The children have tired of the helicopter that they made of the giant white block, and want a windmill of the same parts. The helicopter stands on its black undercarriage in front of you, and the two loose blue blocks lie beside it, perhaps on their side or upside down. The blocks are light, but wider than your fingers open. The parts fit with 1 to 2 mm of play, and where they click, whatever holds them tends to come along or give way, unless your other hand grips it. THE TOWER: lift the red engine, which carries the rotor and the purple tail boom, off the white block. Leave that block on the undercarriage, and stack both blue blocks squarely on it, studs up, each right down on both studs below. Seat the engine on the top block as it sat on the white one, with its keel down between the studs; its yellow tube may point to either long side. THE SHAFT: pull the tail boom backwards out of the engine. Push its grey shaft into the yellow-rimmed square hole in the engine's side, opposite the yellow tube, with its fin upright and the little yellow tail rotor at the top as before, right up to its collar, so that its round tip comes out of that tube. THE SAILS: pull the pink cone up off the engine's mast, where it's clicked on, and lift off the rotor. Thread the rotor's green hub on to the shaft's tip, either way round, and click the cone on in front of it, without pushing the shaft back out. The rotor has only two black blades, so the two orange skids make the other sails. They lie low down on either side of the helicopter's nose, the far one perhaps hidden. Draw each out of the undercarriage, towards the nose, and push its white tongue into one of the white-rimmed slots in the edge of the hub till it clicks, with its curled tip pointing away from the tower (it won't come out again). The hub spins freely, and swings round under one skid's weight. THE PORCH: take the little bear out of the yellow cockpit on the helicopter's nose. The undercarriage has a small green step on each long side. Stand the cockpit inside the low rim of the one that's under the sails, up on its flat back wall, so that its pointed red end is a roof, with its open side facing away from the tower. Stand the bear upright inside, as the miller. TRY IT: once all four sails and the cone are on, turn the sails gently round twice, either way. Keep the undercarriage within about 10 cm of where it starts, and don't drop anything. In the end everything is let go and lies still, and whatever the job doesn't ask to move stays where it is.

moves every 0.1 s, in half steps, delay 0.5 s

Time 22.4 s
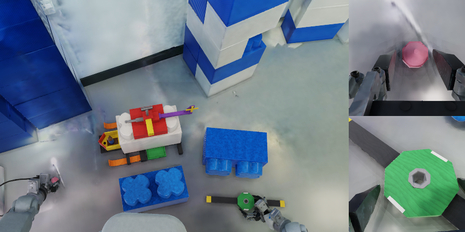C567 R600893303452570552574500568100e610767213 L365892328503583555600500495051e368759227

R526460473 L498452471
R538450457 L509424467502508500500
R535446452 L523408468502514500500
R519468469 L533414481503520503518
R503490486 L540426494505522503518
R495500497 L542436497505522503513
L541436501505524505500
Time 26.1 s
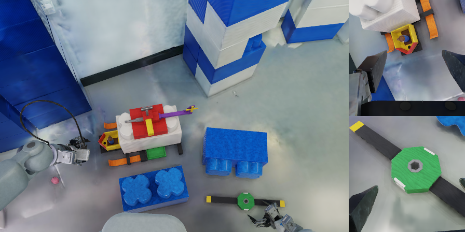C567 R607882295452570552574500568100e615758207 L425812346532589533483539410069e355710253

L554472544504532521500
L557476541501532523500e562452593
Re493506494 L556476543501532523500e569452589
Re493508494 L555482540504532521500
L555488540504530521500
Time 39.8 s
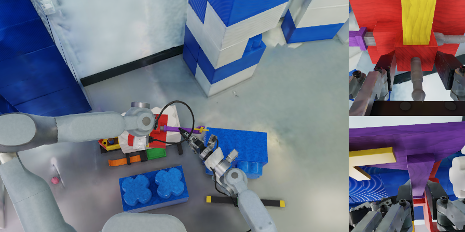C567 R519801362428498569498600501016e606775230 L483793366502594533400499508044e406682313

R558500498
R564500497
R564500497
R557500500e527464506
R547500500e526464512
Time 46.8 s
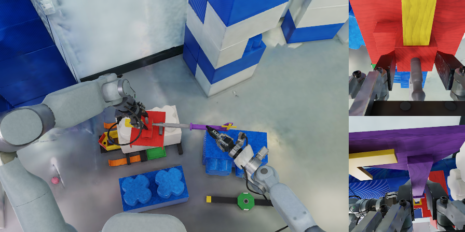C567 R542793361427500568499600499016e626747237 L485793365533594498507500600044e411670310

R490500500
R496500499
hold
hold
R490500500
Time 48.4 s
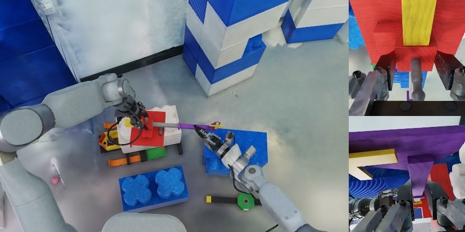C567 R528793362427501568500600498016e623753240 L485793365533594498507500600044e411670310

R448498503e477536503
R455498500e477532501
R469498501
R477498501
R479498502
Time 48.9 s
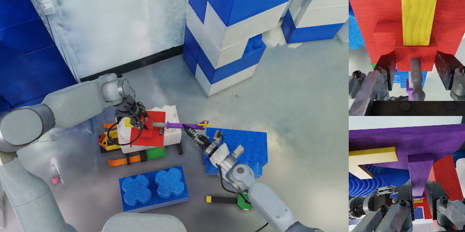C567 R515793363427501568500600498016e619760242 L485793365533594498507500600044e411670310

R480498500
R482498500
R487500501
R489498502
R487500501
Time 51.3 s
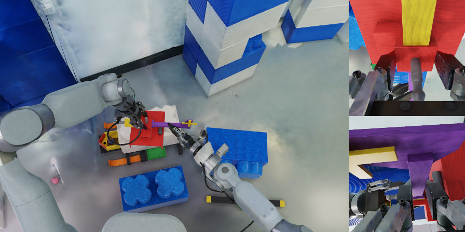C567 R504793364427501568500600498019e613767245 L485793365533594498507500600044e411670310

hold
hold
R516502485
R531500472
R545500461
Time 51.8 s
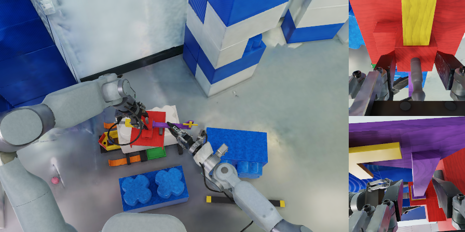C567 R503793364427501569500600499039e614766244 L486793365533594498507500600044e411670310

R551498454
R536500465
R534498466
R539494461
R530500476 L474492498505492505490
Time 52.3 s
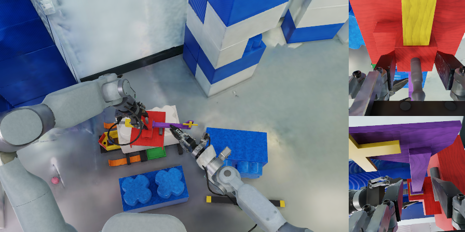C567 R508793359427501569500600498039e617763241 L486793365533594498507500600044e411670310

R508500491 L450484495510486510490
R500494500 L435486486506486510490
R500494500 L433496477498490508490
R502496500 L431504479496490507490
L431510477494492507490
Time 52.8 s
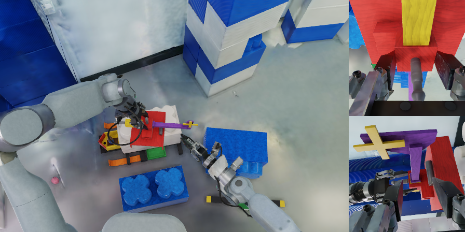C567 R518794350427502569500600498039e623754235 L484793365531595500505498600044e410669308

L432516475492492507490
L430520473490492506490
L457512482495496505490
L459514481495496503490e492494490
L448518474493494503490
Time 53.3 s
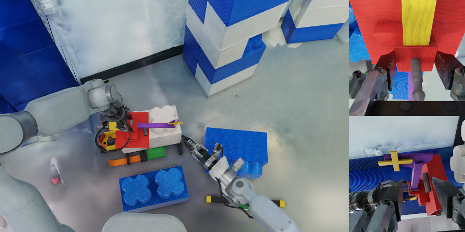C567 R518793350427501569500600498039e623753234 L467792362524597503495498600044e403665302

L431526467491490504490
L458516479493494503490
L462516477494494501490
L451522473494492499490
L434532463494488501490
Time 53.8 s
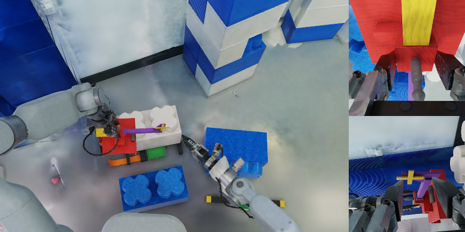C567 R518793350427501569500600498039e624753234 L452797355520598498488505599044e397665298

L461520473496494501490
L464518476496494499490
L455524472497490497490
L439534460494486499490
L463522472496492499490
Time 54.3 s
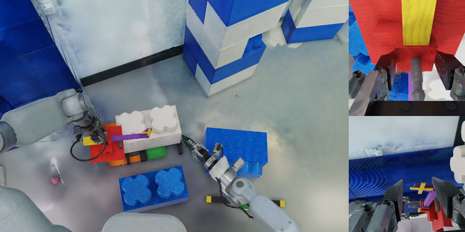C567 R518793350427501569500600498039e624753234 L440803350520598494482509598044e392667295

L467522474498492500490
L459528471498488498490
L444536457497484497490
L465522472498490498490
L469522473501490496490
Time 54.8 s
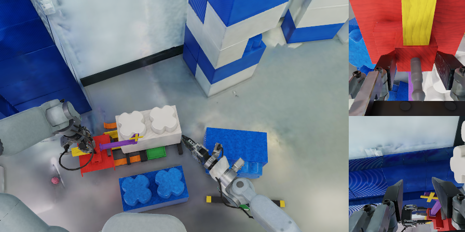C567 R518793350427501569500600498039e624753234 L430808343521597492474513596044e384670290

L464530470501486494490
L449542454499482496490e463522463
L470526469498490498490
L473524472501488496490
L466532466503484495490
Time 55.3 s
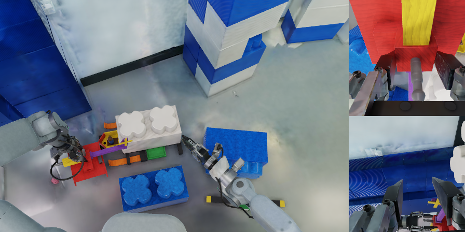C567 R518793350427501569500600498039e624753234 L421814337525597495465514593044e377674284

L453546451501478496490
L474528468501486496490
L479528473503488497490
L474538470505482495490
L463550451503478495490
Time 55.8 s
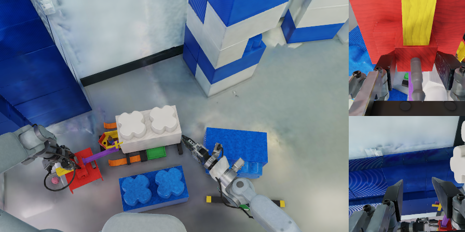C567 R518793350427501569500600498039e624753234 L410823329528596500453514587044e370679276

L479532465503486497490
L484532472504486499490
L482544471507482497490
L475558454505476497490
L484536468502484498490
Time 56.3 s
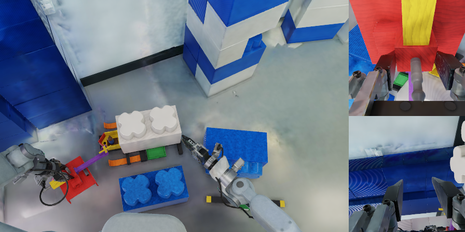C567 R518793350427501569500600498039e624753234 L402833320531595507440514579044e362686266

L489538475503486503490
L492550480507482504490
L495566458505480503490
L499542469502488502490
L504542480501492504490
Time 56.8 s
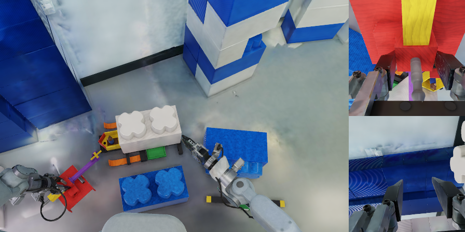C567 R518793350427501569500600498039e624753234 L396843313531594515429512569044e358693258

L503554488505490507490
L506560483505488505490
L502536492503492503490
L501526504503496503490
L500528510
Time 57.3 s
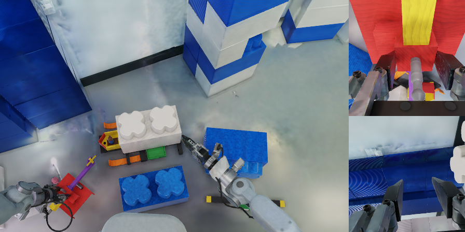C567 R518793350427501569500600498039e624753234 L393855308523594524420504560044e355704250

L503528505502496500490
L501522504
L500520502
L502514500502500502490
L502512500
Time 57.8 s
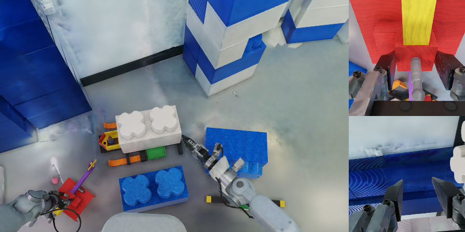C567 R518793350427501569500600498039e624753234 L394866305518595527417500556044e354720238

L504512501
L504514501
L500514502
L502508502
hold
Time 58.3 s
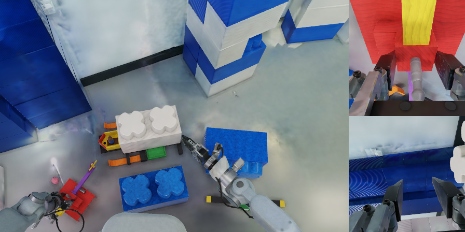C567 R518793350427501569500600498039e624753234 L394871305517595528416499555044e356729232

hold
hold
hold
R504528489498500500460 L500500500500500500527
R509556477496500499460 L500500500500500500527
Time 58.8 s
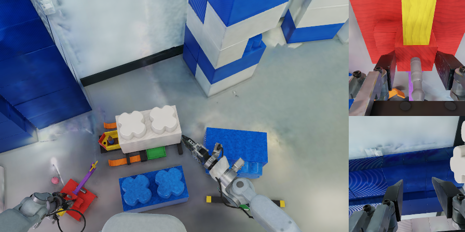C567 R518793350427501569500600498039e623753234 L394873306517595528416499555044e356732231

R507560477494502499472 L500500498500500500522
R507560477494502499492 L497484493500500500506
R509562475494502499500 L495468487
R513576470492502498500 L493458486
R507554477 L498472489
R509554479e487520483 L499464485
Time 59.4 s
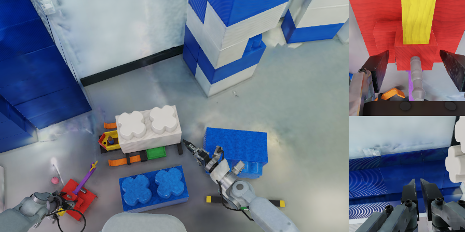C567 R519800347428503569501600497000e623754233 L394873306517594528416499555069e356729232

R509560475496502499500e484524480 L500448482498502498500
R514576472492504498500 L498440479498508500500
R510550482 L500466473496506501500
R511552480 L511478476494508501460
R509560475496502499500 L526472491496512499460
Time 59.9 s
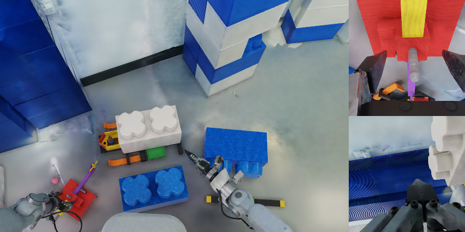C567 R521813342428505569501600495000e621757230 L392865303517594529415499553069e355716241

R511578468492502498500 L533462501498516498460
R507552477 L523474497498512498460
R509554477496502499500 L531486500497514497471
R509560475496502499500 L546488506497522497486
R509578467492502498500 L558484517499524496500
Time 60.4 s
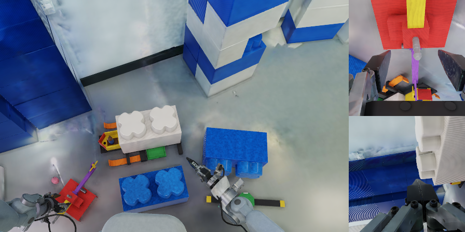C567 R525829336430508571502600491000e617762227 L395853302519595526421500561035e358697260

R507554477e481522484 L540490513499516496500
R507552477496502499500e479522483 L541496509499516494500
R513560478496504499500 L547498508498520491500
R515574470495502497500 L552498513498522491500
R509552477 L532500513499514494500
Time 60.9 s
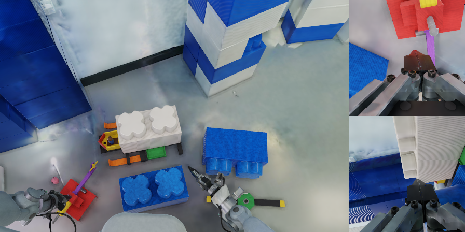C567 R527843330431511572503599488000e613767226 L404849303525594521431503573000e360694265

R509552477494502499500 L539508508500516490500e496528501
R509560475 L552514505499524485500
R505558475 L545512508499520487500
R505532487 L546520504499520485500
R504508501e495504493 L556532496500524480500
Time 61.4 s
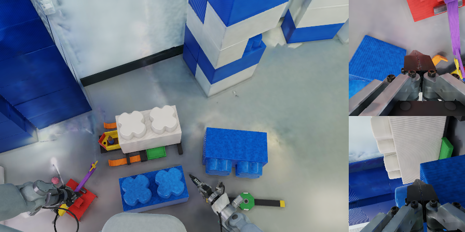C567 R529856325432514573504599485000e608773224 L415849305535593514444508583000e360697268

Re496502491 L541528492499518485500
L539530492499514487500
L550532495501514486500
L550532496501514486500
L533524497500508492500
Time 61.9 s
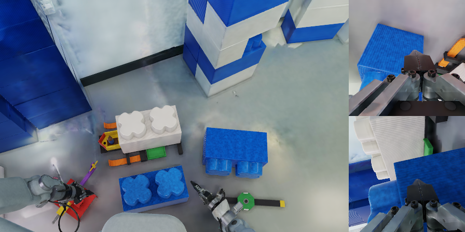C567 R530863321433515572504599484000e605776224 L428852305550586507462514591000e362703275

L527520500501504494500
L527516500501504494500
L525514499501504494500e522516529
L520510502e522512529
L513510499500502498500
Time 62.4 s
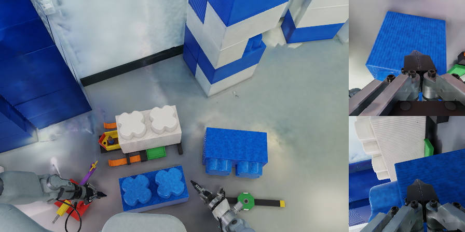C567 R531864321433515573504599484000e604776223 L439858304559581501474517595000e368712287

L511510496
L512510501500502498500
L516508503
L514508503501502496500
L508504500
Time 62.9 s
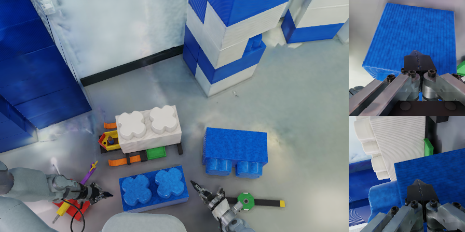C567 R531864321433515573504599483000e604776223 L445861304563578501478517596000e373716293

hold
hold
hold
R485498495 L518502504
R471498492498500498500 L533504507
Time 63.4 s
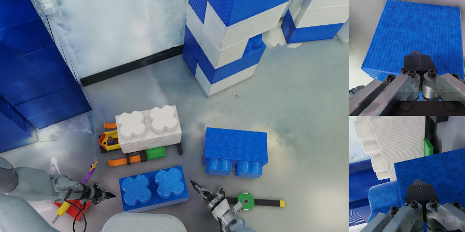C567 R531864321433515573504599483000e604776223 L447863304564577500480517596000e375718295

R463496492 L539502508
R463494492 L536500504
R469496491 L528500502e524498524
R475498493 L524498503e523498525
R475498493 L524494503
R473496490 L524492503
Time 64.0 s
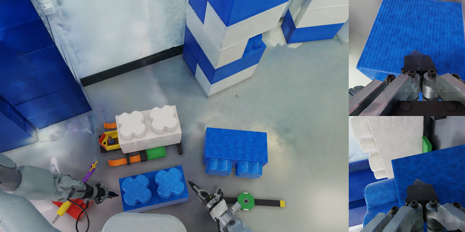C567 R526864320433516573505598483000e604776222 L452863305564577500480517597000e377719297

R474492488 L524486503
R472488488 L522482503
R472476486 L522470503
R474464488501496504500 L523460507e501472504
R474452488501496506500 L523448505e498462502
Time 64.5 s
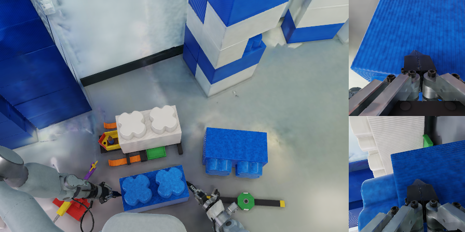C567 R525864321435517574506598483000e604777221 L454865306563578500479517596000e380719300

R473444490501496506500 L523442505
R472458488501496504500 L522458505
R472476490501496504500e499498487 L522476503
R472488488499494506500e492504490 L522484501
R472490488499494506500 L522486503
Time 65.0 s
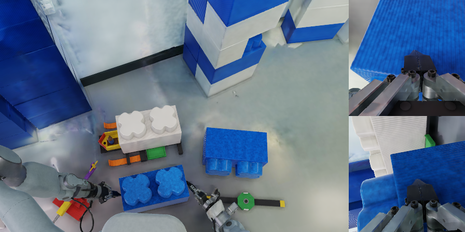C567 R525860321435517574506598483000e605775220 L454860305562578500479517596000e379716300

R472490488501496504500 L522486505
R472490486501496504500 L522486505
R472490486499496506500 L522486505
R472490486499494506500 L522486505
R472490488501494504500 L522486505
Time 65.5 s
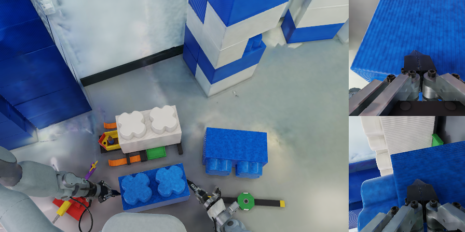C567 R525856321435517574506598483000e607772218 L454856305562578500479517596000e378712299

R472490488501494504500 L522486505
R472490488501496504500 L522486505
R472490488499496504500 L522486505
R472490488499496504500 L522486505
R472488488501494506500 L522486505
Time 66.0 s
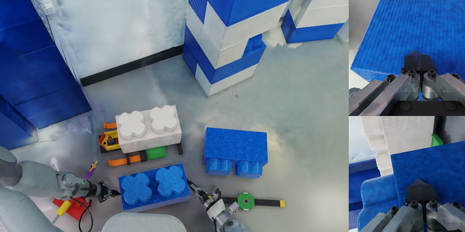C567 R525856321435517574506598483000e607772218 L454856305562578500479517596000e378712299

R472488488501494506500 L522486505
R472490488499494504500 L522486505
R472490488499496504500 L522486505
R472488490501496506500 L522486505
R472490488501496506500 L522486505
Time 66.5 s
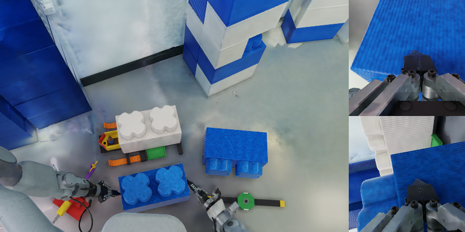C567 R525856321435517574506598483000e607772218 L454856305562578500479517596000e378712299

R472490488501494504500 L522486505
R472490488501494504500 L522486505
R472490488501494504500 L522486505
R475460493499496504500 L517454508
R478428495499496506500 L514422511
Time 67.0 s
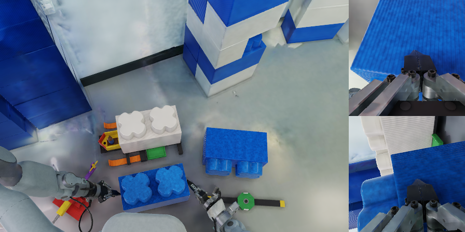C567 R525856321435517574506598483000e607772218 L454856305562578500479517596000e378711299

R478396506503496507500 L514398519
R477388511503496505500 L513390523503502497500
R475384521503498505500 L513388534
R476384527503498505500e524462491 L512390541
R474388535503496505500e519472496 L510394549
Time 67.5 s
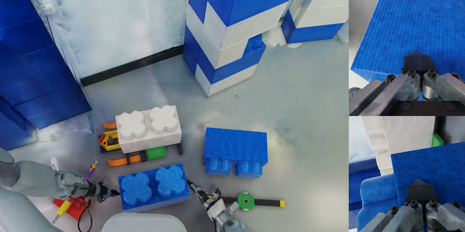C567 R525851321435518574506598482000e610769217 L454850306563578500479517596000e376706296

R473392539503496507500 L510398557
R471396549503496505500 L508404565505502497500
R469398557503496505500 L505408571505502497500
R468402563503496505500 L503414582
R467408567503496505500 L503420589
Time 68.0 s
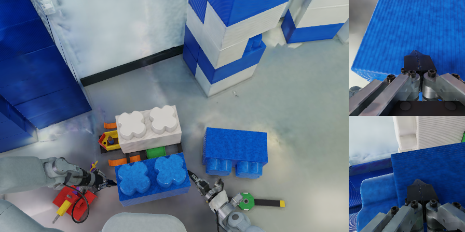C567 R524825330436517575506598482000e618759218 L453824315563578499480517596000e372688286

R468416573505496505500e483532531 L504428597505502497500
R467422577505496505500e476542536 L503432599505502497500
R468436571503496505500 L502444593
R472448564503494505500 L506454585
R472458553503494505500 L507464573
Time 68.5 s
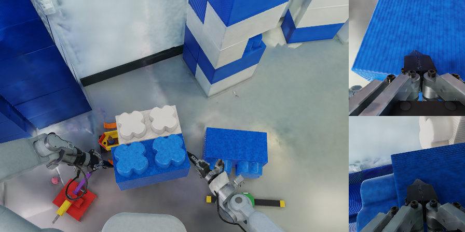C567 R523808345437518575506598481000e619758222 L451807330563578499480517596000e373678283

R474466556503496503500 L509468573
R471474559 L506474577
R470478555502494502500 L504476575
R472484555502494502500 L506484575
R472490553e462534545 L507490571
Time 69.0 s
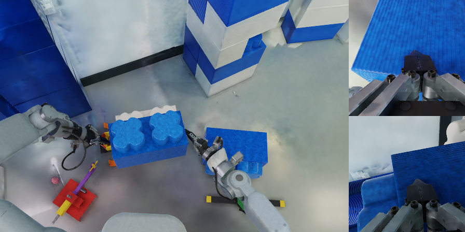C567 R521797364437516576504598483000e615766232 L449796350563578499481516597000e379675288

R473494547e463530539 L509492563
R476492534 L511490552
R480492526 L513492542
R477500520 L513496534
R476500515 L512496529
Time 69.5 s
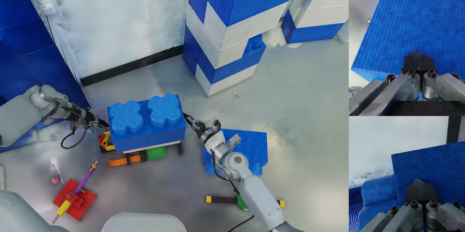C567 R518794381436516576505598483000e608772243 L447794367562578499481517597000e385679297

R477498509 L513494523
R478498508 L514494521
R478498506 L514494519
R478498506 L514494519
R478496506 L514494519
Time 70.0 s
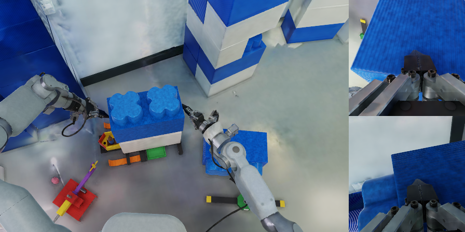C567 R517795389437516576504599483000e604776249 L446795375563578499481516597000e389682302

R479494504 L515492516
R480492498 L516490510
R481492494 L517490506
R481492492 L518490504
R481492492 L516490503
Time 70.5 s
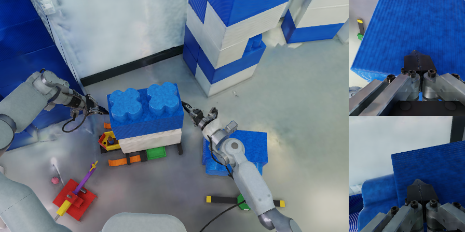C567 R517796392436516576504598483000e602777252 L445796379562578500480516597000e391685305

R481494492 L516490503
R481494492 L516490503
R481494492 L516490503
R481494492 L516490503
R481494492 L516490503
R481494492 L516490503
R481494492 L516490503
R481494492 L516490503
R481494492 L516490503
R481502494 L516498501
R481512494 L516506501
R481522494500494502500 L516516501
R481526494497494503500 L516522503
R481530494 L516526503
R481532492 L516528503
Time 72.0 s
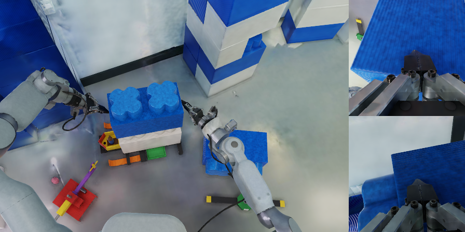C567 R517796393436515576504599484000e601777253 L445797379563578500481516597000e391686306

R481540492 L515532505
R482542490 L515532505
R482532490 L515522505
R482524490 L515516505
R482520490 L515512507
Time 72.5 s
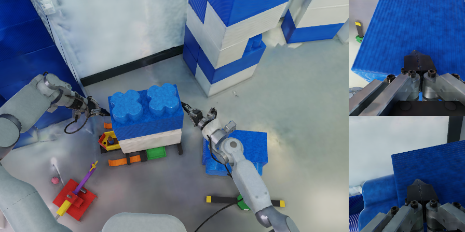C567 R517804394436515575504598483000e599779254 L446805379563578500481516597000e392690308

R482520490 L515512505
R482518490 L515508505
R482514490 L515504505
R482512490 L515504507
R482514490 L515506507
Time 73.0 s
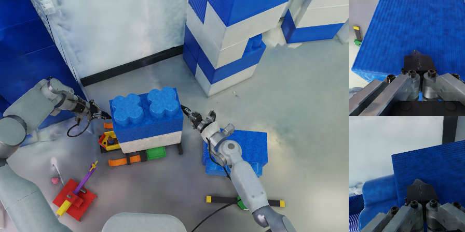C567 R517811394436516575504598483000e597780254 L446812379563578499481516597000e393695310

R482514490 L515506505
R482508490 L513500505
R481502492 L515494507
R481498492 L515492507
R481498492 L515492505
